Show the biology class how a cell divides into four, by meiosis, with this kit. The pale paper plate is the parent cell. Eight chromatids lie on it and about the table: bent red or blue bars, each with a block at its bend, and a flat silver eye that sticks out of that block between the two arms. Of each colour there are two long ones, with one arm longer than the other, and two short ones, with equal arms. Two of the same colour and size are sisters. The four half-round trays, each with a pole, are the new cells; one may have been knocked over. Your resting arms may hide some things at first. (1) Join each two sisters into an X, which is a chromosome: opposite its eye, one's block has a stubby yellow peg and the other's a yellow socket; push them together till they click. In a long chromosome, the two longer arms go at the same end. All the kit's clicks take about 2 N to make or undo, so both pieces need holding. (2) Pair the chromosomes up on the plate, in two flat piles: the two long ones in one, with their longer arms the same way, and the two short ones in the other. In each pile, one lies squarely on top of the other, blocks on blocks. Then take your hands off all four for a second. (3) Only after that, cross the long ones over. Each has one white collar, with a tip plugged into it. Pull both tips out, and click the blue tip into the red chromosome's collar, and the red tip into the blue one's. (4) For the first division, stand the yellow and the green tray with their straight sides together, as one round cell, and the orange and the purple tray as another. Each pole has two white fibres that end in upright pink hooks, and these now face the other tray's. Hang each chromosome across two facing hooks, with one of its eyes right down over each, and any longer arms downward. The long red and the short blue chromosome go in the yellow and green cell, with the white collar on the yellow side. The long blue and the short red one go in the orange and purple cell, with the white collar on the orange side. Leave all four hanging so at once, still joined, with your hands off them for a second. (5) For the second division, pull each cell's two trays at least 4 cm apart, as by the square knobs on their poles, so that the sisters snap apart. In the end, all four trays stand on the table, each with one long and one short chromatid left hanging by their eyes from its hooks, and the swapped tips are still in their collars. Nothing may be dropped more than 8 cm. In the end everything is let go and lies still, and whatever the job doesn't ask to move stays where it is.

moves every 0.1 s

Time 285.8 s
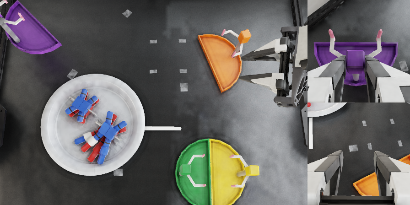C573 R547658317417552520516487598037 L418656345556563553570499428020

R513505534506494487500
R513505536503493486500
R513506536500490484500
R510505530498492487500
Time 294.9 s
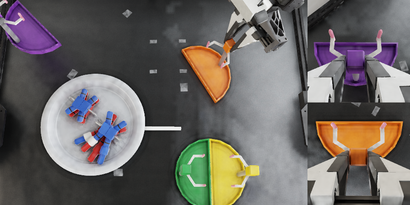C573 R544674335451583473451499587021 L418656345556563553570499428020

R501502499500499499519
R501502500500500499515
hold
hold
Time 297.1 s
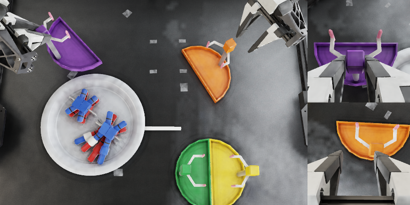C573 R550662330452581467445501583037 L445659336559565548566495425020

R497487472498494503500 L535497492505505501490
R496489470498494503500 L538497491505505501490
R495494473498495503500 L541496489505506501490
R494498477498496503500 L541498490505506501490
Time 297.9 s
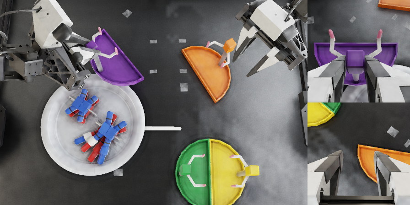C573 R547661315452578459436501577037 L471661327562565544560497420020

R495503491 L528496493504504499490
R495504493 L528497493503503499490
R495505493499498501500 L533496493503503499490
R494506491498497501500 L539497490503504499490
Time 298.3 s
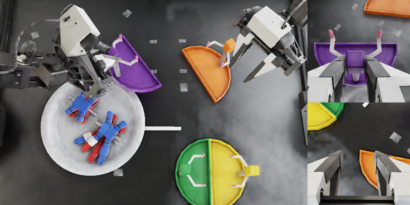C573 R545662313453577458435501576037 L483662324563565542557498418020

R496505494 L529495492503504499490
R496505494 L528497493503503499490
R496505495499499501500 L533498492502503498490
R495506493499498502500 L538500490503504498490
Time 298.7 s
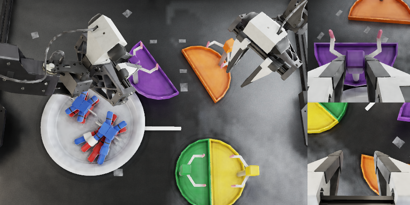C573 R544664311453577456433501575037 L493665321564566541555498416020

R496505495 L527496493503504498490
R496505495 L526500493503504498490
R496505496499498501500 L527502495502503498490
R496505496 L528504494502503498490
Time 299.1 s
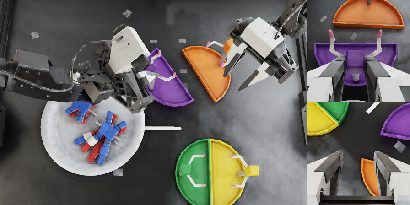C573 R542666309453576455432501573037 L503669318565566539552499415020

R497504497 L519497495503503498490
R497503497 L515496498503503498490
R498504496499499501500 L514496500502502498490
R498504497 L514496502502502497490
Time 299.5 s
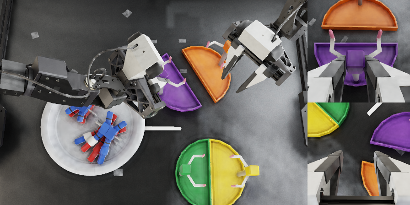C573 R542667308453575454431501573037 L508673316565566537550499414020

R498504497 L512496502502502497490
R498503497 L509493502503502498490
R498503497499498500500 L507490504503501497490
R498503497 L507490505502500497490
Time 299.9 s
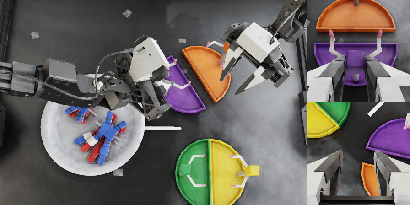C573 R541668308453575454431502572037 L511675316566566537549499413020

R499502497 L507492506502501497490
R498501498 L507492507502501497490
R497501498 L505492509502500498490
R498501499 L503492508
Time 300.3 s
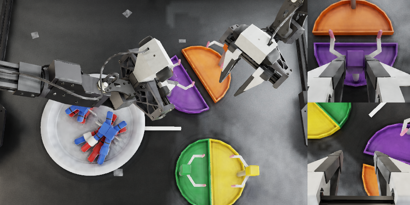C573 R541668307454575453430502572037 L513676316567565536548499412020

L501492507
L500492506
L499491506
L499491506
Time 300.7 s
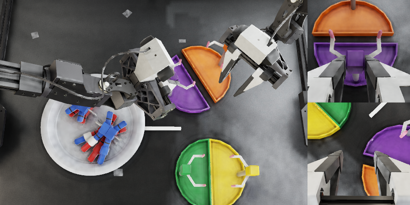C573 R541668307454575453430502572037 L513676316567565536548499412020

L499491506
L499491506
L499492505
L500491503
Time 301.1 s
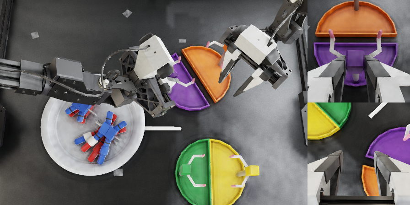C573 R541668307453575453430502572037 L513676318566565537549499413020

L501492499
L500495498
L500497497
L500500498
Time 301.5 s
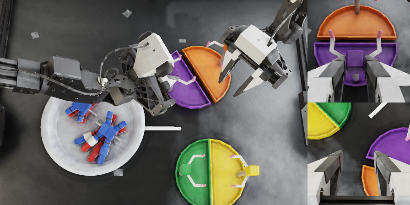C573 R541668307453575453430502572037 L513674318567564537549499413020

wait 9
L502501500
L505502502
L507504502
L509505503
L510506503
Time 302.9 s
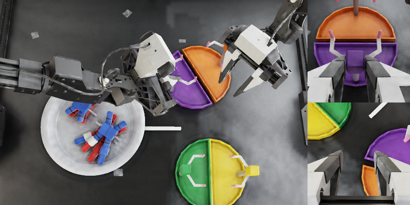C573 R541668307453575453430502572037 L514674318568564537549499413020

L510506505
L510506505
L509506507
L506506507
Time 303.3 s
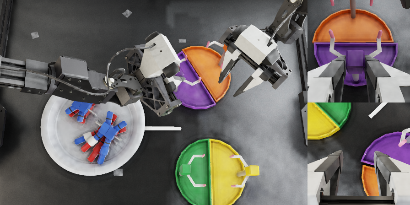C573 R541668307453575453430502572037 L517674318568563537548499412020

L505506507
L503506506
L502507506
L502505505
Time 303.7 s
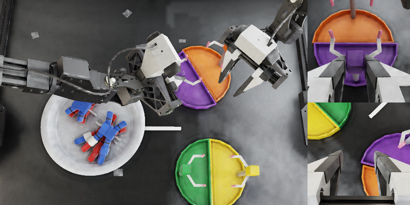C573 R541668307453575453430502572037 L517675318568563537548499412020

L502506505
L502506505500498501519
L502506505500498501519
L502506505500499500515
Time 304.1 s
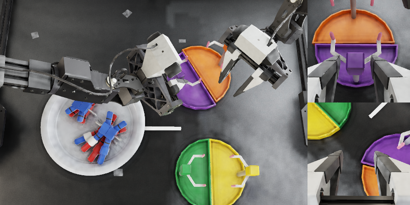C573 R541668307453575453430502572037 L517675319568563537549500413037

L501505504
L501503503
L500502502
hold
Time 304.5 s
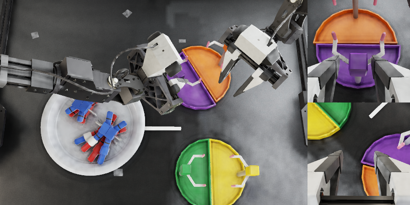C573 R541668307453575453430502571037 L517676320567563538549500413038

hold
hold
hold
hold
L495495497
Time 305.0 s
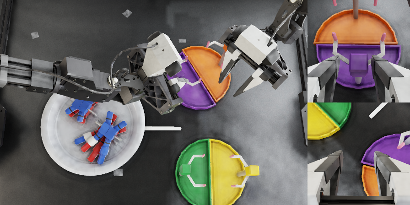C573 R541668307453575453430502571037 L517676320567563538549500413038

L490490493
L484484490
L481479486
L482481484500503500500
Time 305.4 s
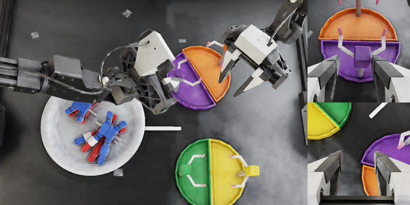C573 R541668307453575453430502571037 L513672318567563538550499413038

L485485483499504500500
L490492488499503500500
L494496492
L496498494
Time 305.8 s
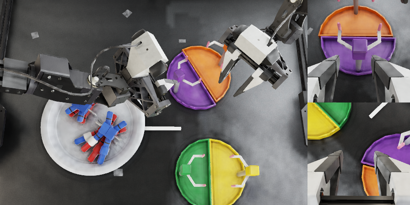C573 R541668307453575453430502572037 L511670317568564537549499413038

L497497494
L497498494
L497497494
L498498495
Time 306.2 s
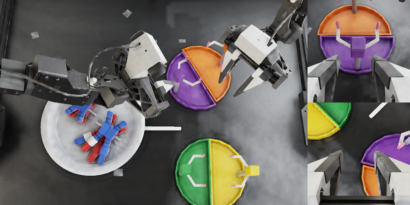C573 R541668307453575453430502572037 L510669315568564536548499412038

L499500497
hold
hold
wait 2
L504505502
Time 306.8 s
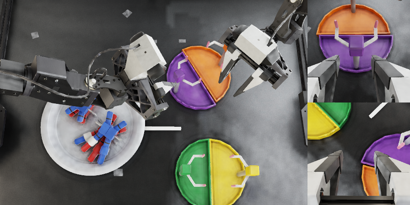C573 R541668307453575453430502572037 L510669315568564536547499412038

L508508504
L512512506
L514512508
L512510509
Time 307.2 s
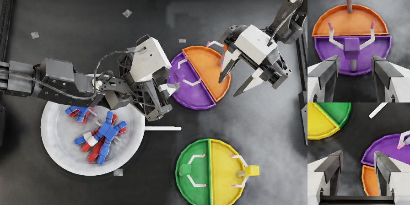C573 R541668307453575453430502572037 L513672315569564535546499411038

L510509510
L510508509
L509508509
L509507509
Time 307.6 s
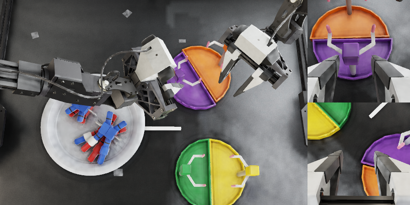C573 R541668307453575453430502572037 L515674316569564535546499411038

L507506509
L507506508
L507506507
L506504507500499500495
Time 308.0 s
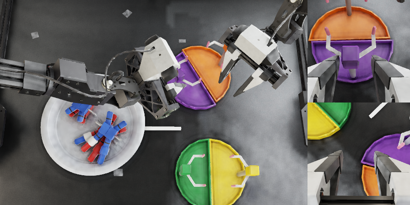C573 R541668307453575453430502572037 L516675316569564535546499411037

L504503507500499500495
L504502506
L503502507
L503503506
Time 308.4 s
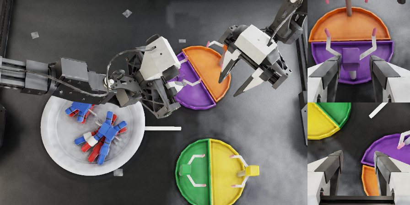C573 R541668307453575453430502572037 L517675317569564535546499411034

L502502505
L502501503500499499492
L501500501500499499492
L500501501500500500495
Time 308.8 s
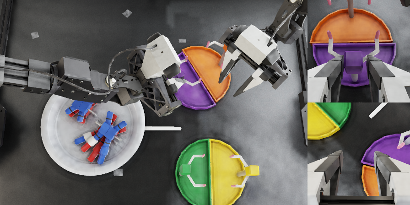C573 R541668307453575453430502572037 L517676318569563535547499411026

hold
hold
hold
L500500499500499500475
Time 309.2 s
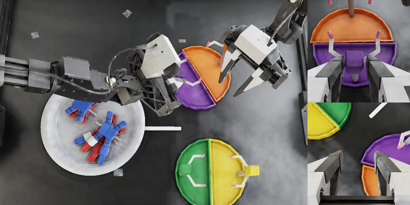C573 R541668307453575453430502572037 L517676318569564535547499412023

L500499499500500500475
L500500500500500500481
L501500498500500500481
L500500499500500500481
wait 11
L499493500
L500486500
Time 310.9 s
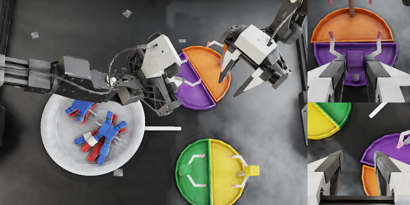C573 R541668307453575453430502571037 L517676318568564536547500412020

L494483499
L491480497500498498490
L489485497500498498490
L489494496
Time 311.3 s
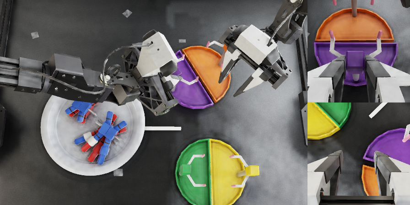C573 R541668307453575453430502571037 L514673318567564537548500412020

L491498497500499499490
L496499499
L500498501
L503500502
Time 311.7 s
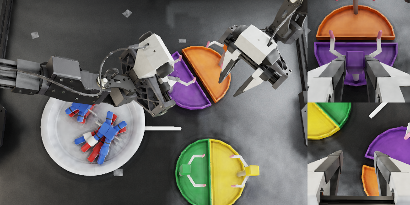C573 R541668307453575453430502571037 L513673318567564537549499413020

L503502502
L502502501
L502501501
L502499502
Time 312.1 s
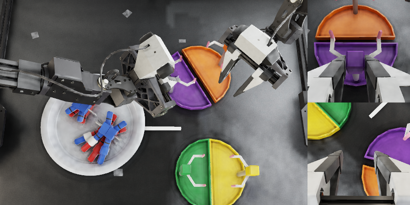C573 R541668307453575453430502571037 L514674318568564537548500413020

L502499502
L502499501
L501499502
L501499502
L501499502
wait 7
L501501501
L503502502500499501490
L504503503
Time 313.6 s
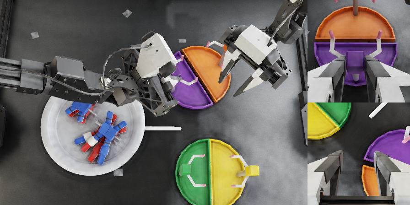C573 R541668307453575453430502571037 L515674318567564537549499413020

L504504503
L504503503
L505502504
L506501503
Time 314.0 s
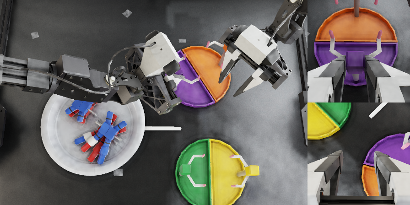C573 R541668307453575453430502571037 L516675320567564538550499413020

L506500503
L504501501
L502501500
L500501500
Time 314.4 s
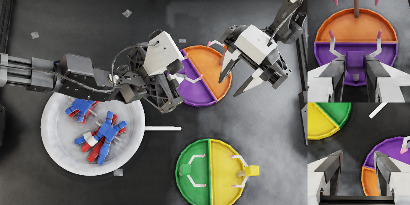C573 R541668307453575453430502572037 L517676320567564538550500413020

L500502500
hold
hold
L499501500500499500519
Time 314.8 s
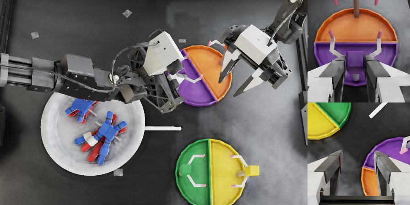C573 R541668307453575453430502572037 L518676320567564538550500413021

L499501499500500500519
L499501499500500500515
hold
L499501499
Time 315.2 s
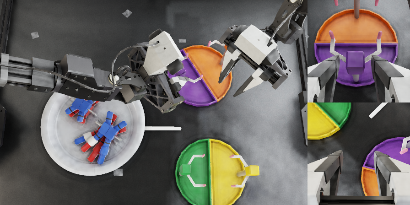C573 R541668307453575453430502572037 L518676320567564538550500413038

hold
L498502499
L499502499
L499502499
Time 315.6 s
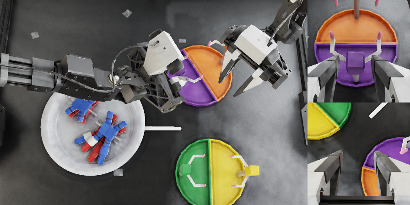C573 R541668307453575453430502572037 L518676320567564538550499413038

L499502498
L499502499
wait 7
R492497499500497501500 L494494496
R483493498500496501500 L487488493
R471490497500493501500 L479478488500500500500
R463489497500492501500 L474468485500500500500
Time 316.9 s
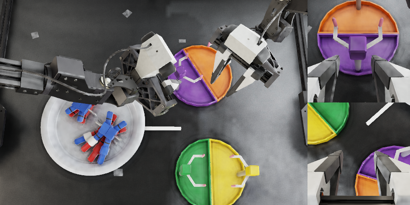C573 R534667306456574450426502568037 L512674318565566538550501413038

R468490497500492501500 L477471486
R466491497500492501500 L472481488498498499500
R462492498500492501500 L466491490498498500500
R458493496500491501500 L461494490498498501500
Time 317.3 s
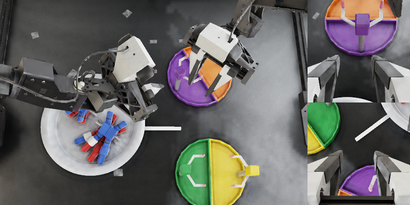C573 R522665305461574445420502560037 L501670314563567538551500414038

R470494497501493501500 L472495493
R469494497500494502500 L472498493
R464494498500493502500 L467503492499499500500
R459494497500491502500 L462505491499499501500
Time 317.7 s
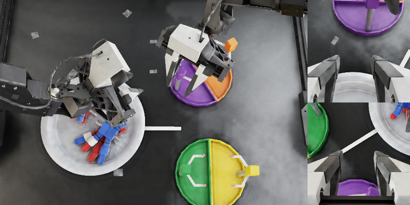C573 R511665304465573442415502553037 L490671311562569538553499415038

R469494497501493502500 L473502493
R470497497501493502500 L473503493499499501500
R465500497500493501500 L467507493
R460501497500492502500 L462509491499499502500
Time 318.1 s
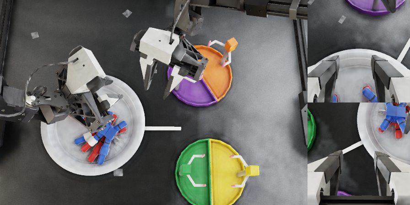C573 R499667303471573438411502545037 L479673308560570538554499416038

R470498496501493502500 L473506493
R471502496501493502500 L472508494499499502500
R469507497500493502500 L467511494498498502500
R465512497500492502500 L462513492498498502500
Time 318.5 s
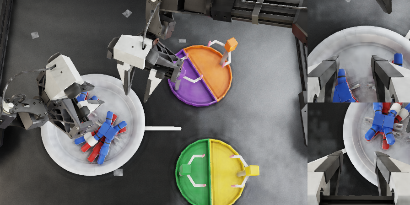C573 R489672302476573435407503537037 L468676306559572537555498416038

R474506497500494502500 L472510494
R476508497501493503500 L472512494500499502500
R477511497501493503500 L471515494500499503500
R478512498501493503500 L471516494500500503500
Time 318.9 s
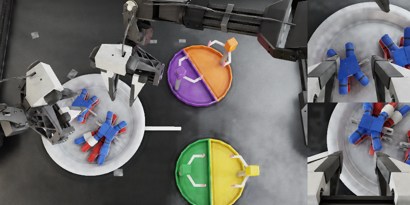C573 R481679302481572433405503530037 L458680303557574537556498417038

R484503498501495503500 L481511496
R487501499501496503500 L484510498
R488501499501496504500 L486510498500499502500
R489502498501496503500 L485511498
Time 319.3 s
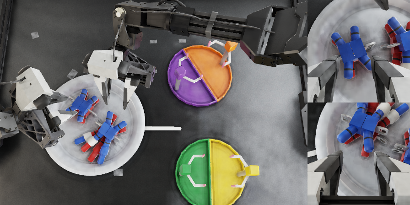C573 R478684301484572432403503526037 L452683302556574536557498418038

R490499499501496503500 L487510498
R492495499501497503500 L491507499
R493493499501498504500 L492507500
R493493499501498504500 L492507500
